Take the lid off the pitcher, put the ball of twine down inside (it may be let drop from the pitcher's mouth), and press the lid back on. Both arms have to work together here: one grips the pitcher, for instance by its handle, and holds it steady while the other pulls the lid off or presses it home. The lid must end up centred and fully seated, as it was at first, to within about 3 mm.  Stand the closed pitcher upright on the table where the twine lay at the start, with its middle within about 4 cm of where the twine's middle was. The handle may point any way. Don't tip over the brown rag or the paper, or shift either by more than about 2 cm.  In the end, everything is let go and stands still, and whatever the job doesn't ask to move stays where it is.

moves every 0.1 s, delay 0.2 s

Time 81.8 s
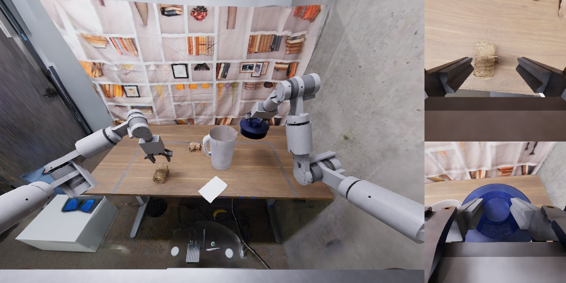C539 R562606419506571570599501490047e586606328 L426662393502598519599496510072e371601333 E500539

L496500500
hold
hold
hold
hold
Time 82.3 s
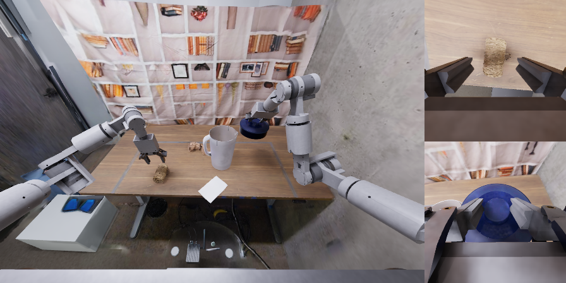C539 R562606419506571570599501490047e586606328 L423663393503599513599496509072e369600332 E500539

L501511499500503500500
L501522497500506501500
L500532497500507501500
L500535499500507501500
L500534501500503501500
L501532502
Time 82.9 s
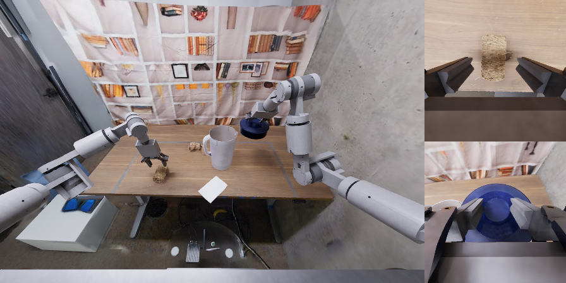C539 R562606419506571570599501490047e586607328 L424674392504599514600496500072e369603330 E500539

L501528503
L501525503
L501514501500500500477
L500504500500500500477
L499501500500500500483
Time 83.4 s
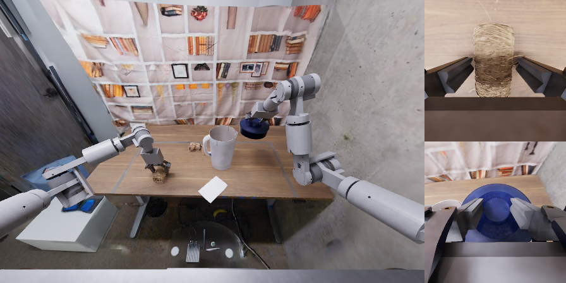C539 R562606419506571570599501490047e586607328 L424687394503599514600497500067e370608328 E500539

L500500500500500500489
L500500500500500500489
L500500500500500500489
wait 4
L500488500
L500477500
L504459502
L507446503
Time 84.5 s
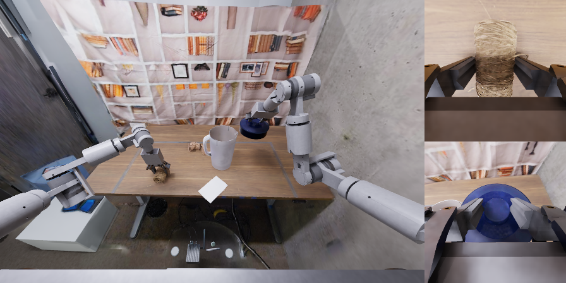C539 R562606419506571570599501490047e586607328 L425683393503599513600497499061e370606329 E500539

L519441507506502499490
L528441510512503498490
L538446512515504498490
L544451514517504498490
L547453515517505497490
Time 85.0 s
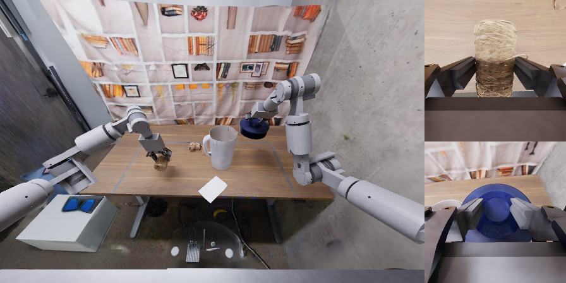C539 R562606419506571570599501490047e586607328 L435655397506596527600495496061e374598335 E500539

L547454515517505498490
L547454515517504498490e530494507
L548453514517504498490e531494506
L548453514517504497490
L548453514517504497490
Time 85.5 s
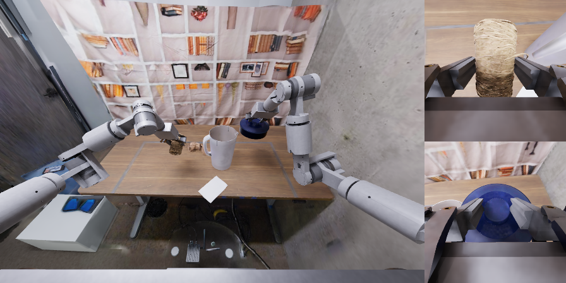C539 R562606419506571570599501490047e586607328 L460631405513583554599494486061e386594339 E500539

L551458515517504498490
L555462516518505498490
L559472517518505498490
L561481518518504498490
L563491518517504498490
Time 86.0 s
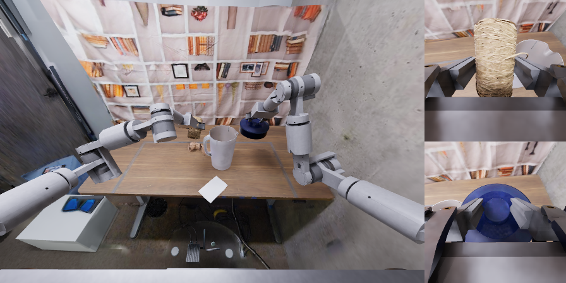C539 R562606419506571570599501490047e586607328 L487611413521561576597496477061e402591340 E500539

L564497519517505498490
L553506515515504498490e530515486
L543512511513503498490e524517486
L526522506507502499490
L514527503
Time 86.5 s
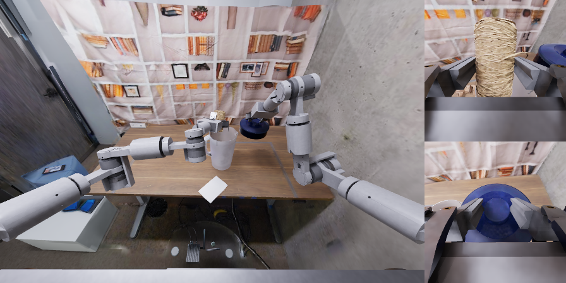C539 R562606419506571570599501490047e586607328 L516611423528536589596499471061e417594335 E500539

L505527501
L501525499
L500514499
L500505500
hold
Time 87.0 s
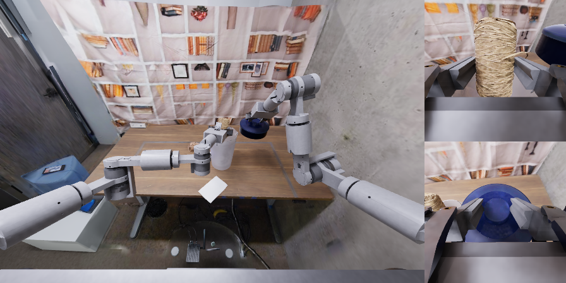C539 R562606419506571570599501490047e586607328 L519624423528535589595500470061e420600332 E500539

hold
hold
L500499500500500500514
L500499500500500500514
L500500500500500500512
